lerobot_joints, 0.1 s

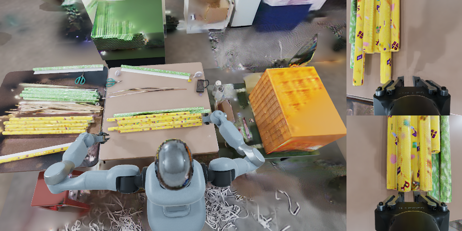R joints -43 42 -7 94 -28 -18 -59, 525 -269 21, 41 20 -89, 91 3 42, 20. L joints 51 0 24 -87 -7 -10 28, 422 512 26, 42 -21 -88, -91 -2 -42, 20. Camera -141 5 1435, 45 -2 -89, -7 -100 -1
{"right_j1.pos": -43.2, "right_j2.pos": 41.7, "right_j3.pos": -6.7, "right_j4.pos": 94.0, "right_j5.pos": -27.9, "right_j6.pos": -18.0, "right_j7.pos": -58.8, "right_grip.pos": 20, "left_j1.pos": 51.5, "left_j2.pos": -0.5, "left_j3.pos": 24.4, "left_j4.pos": -87.1, "left_j5.pos": -7.5, "left_j6.pos": -9.6, "left_j7.pos": 28.1, "left_grip.pos": 20}

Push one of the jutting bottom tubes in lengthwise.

{"right_j1.pos": -43.2, "right_j2.pos": 41.7, "right_j3.pos": -6.7, "right_j4.pos": 94.0, "right_j5.pos": -27.9, "right_j6.pos": -18.0, "right_j7.pos": -58.8, "right_grip.pos": 19, "left_j1.pos": 49.4, "left_j2.pos": -3.9, "left_j3.pos": 22.6, "left_j4.pos": -80.1, "left_j5.pos": -5.5, "left_j6.pos": -12.4, "left_j7.pos": 32.3, "left_grip.pos": 20}
